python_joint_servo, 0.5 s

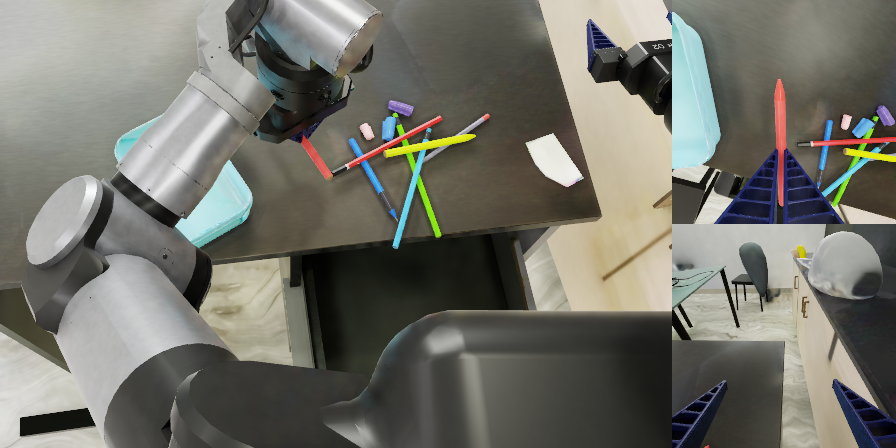R joints -10 -9 -3 -115 -18 45 -96, 532 -214 493, 94 15 -30, 16 -99 -2, 103. L joints -47 36 -26 -92 45 102 19, 427 183 397, 15 1 -99, 52 -85 7, 8. Camera 4 199 1160, 37 -7 -93, -2 -100 6
right.servo_j([-0.174, -0.165, -0.052, -2.015, -0.306, 0.793, -1.676])
right.gripper.move(0.103)
left.servo_j([-0.817, 0.621, -0.454, -1.604, 0.789, 1.779, 0.340])
left.gripper.move(0.008)

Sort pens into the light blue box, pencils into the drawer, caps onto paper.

left.servo_j([-0.602, 0.952, -0.385, -1.741, 0.944, 1.676, 0.428])
left.gripper.move(0.000)
